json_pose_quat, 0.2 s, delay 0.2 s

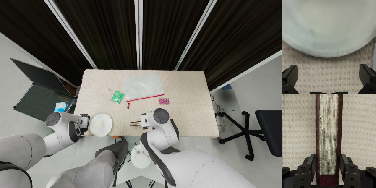R 273 -75 93, 1 1 -100, 99 14 1, 32. L 245 427 41, -1 0 -100, -100 -2 0, 85. Camera 197 10 866, 36 1 -93, 3 -100 0
{"right": {"position": [0.273, -0.075, 0.093], "rotation": [0.003, 0.656, 0.755, 0.007], "gripper": 0.032}, "left": {"position": [0.245, 0.427, 0.041], "rotation": [0.000, 0.715, -0.699, -0.003], "gripper": 0.085}}

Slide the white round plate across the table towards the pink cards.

{"right": {"position": [0.271, -0.075, 0.094], "rotation": [-0.001, 0.656, 0.755, -0.002], "gripper": 0.013}}
